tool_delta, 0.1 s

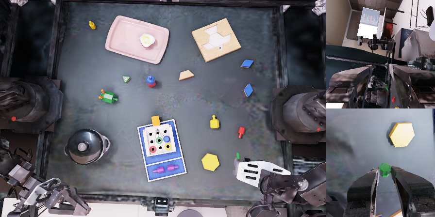R 233 614 -69, -23 97 9, -95 -25 19, 16. L -191 506 -172, 85 5 -53, -14 98 -14, 29. Camera 708, 0 99 15, 100 0 0

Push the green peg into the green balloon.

R499525499495513518485 L500500500500500500501
